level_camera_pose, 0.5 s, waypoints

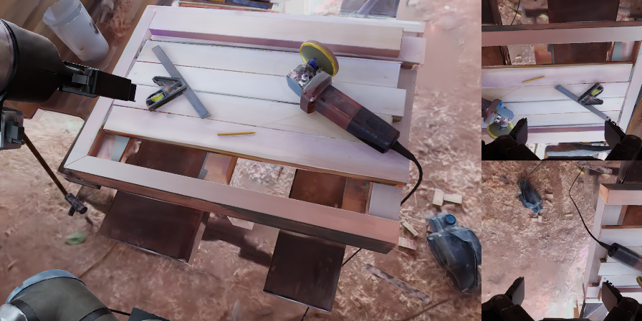R 335 361 132, 13 88 46, -95 -1 30, 87. L -251 356 307, 16 88 45, -95 1 32, 88. Camera 768, -14 89 44, 99 16 0
R584590283513588546405499530087 L437589327516588545405501532088

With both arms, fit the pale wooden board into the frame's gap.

L442585340512591540401507513088
